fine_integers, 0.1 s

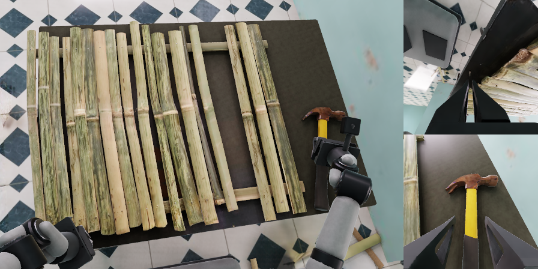R 473 -430 35, 67 -19 -72, -27 -96 1, 59. L 287 222 30, 11 -31 -95, 90 43 -3, 7. Camera 229 98 870, 33 -20 -92, -13 -98 16
47267,-43048,3518,27940,-3801,11227,5855,28652,22232,3043,15273,24273,-2959,735

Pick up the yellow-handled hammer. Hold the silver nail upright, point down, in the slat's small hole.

47800,-43281,2909,27896,-3800,11230,5817,28748,22181,2162,15372,24208,-2969,916
